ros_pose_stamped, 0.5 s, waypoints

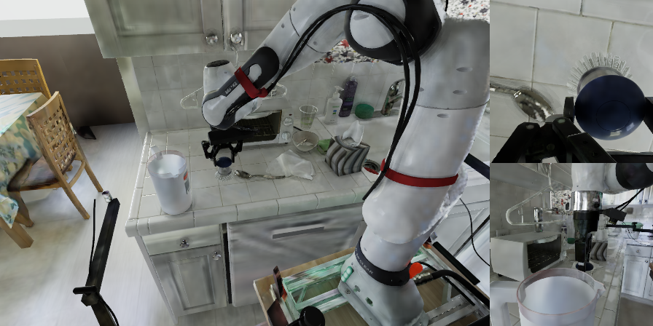R 477 267 354, 0 0 -100, 0 100 0, 58. Camera -216 437 925, 73 -26 -63, -34 -94 0
pose: {position: {x: 0.4772, y: 0.2671, z: 0.3541}, orientation: {x: -0.001, y: -1.000, z: 0.000, w: 0.002}}
gripper: {position: 0.0582}

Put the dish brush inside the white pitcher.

pose: {position: {x: 0.4880, y: 0.3790, z: 0.4972}, orientation: {x: 0.005, y: -1.000, z: -0.002, w: 0.003}}
gripper: {position: 0.0185}
